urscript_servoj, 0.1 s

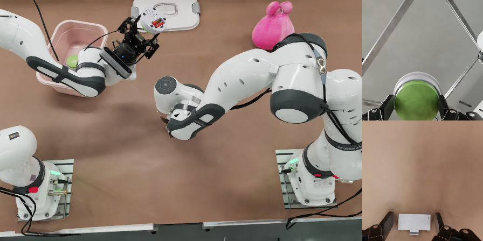R joints 72 29 -4 -122 2 151 151, 199 8 10, 0 0 -100, -99 -10 0, 63. L joints 25 48 -63 -132 -111 80 -127, 359 51 458, 1 -56 83, -57 -69 -45, 66. Camera -272 -23 1195, 39 -1 -92, -5 -100 -1
servoj([1.2644, 0.5089, -0.0616, -2.1254, 0.0434, 2.6378, 2.6433]) # right
rq_move(63) # right
servoj([0.4278, 0.8441, -1.0911, -2.3054, -1.9316, 1.4022, -2.2088]) # left
rq_move(54) # left

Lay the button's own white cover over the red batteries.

servoj([1.2669, 0.5043, -0.0646, -2.1302, 0.0460, 2.6388, 2.6498]) # right
rq_move(190) # right
rq_move(172) # left
